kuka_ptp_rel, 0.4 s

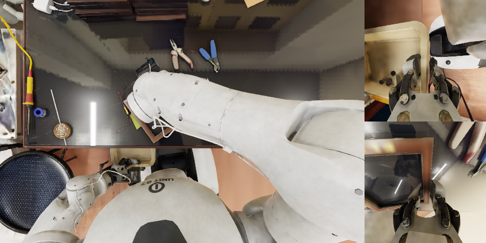R joints 58 -94 -51 -106 69 33 44, 353 -75 28, 14 -20 -97, 46 -85 24, 18. L joints -41 38 99 -135 114 -37 -5, 97 137 -155, 13 -63 -77, -97 8 -23, 20. Camera 267 -55 656, -1 -4 -100, -13 -99 4

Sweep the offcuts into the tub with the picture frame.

R: PTP_REL {A1 -2.29, A2 -3.95, A3 2.04, A4 5.75, A5 -8.47, A6 -7.05, A7 3.95}
R: GRIP(0.0)
L: GRIP(0.0)
